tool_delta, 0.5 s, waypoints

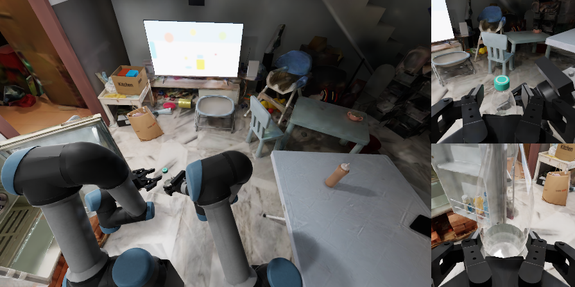R -240 941 574, -72 51 47, 54 0 84, 56. L -281 797 536, 64 34 69, 73 0 -68, 53. Camera 1678, 2 72 69, 100 -3 0

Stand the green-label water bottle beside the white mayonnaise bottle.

R500500500500500500460 L498499551500500500501
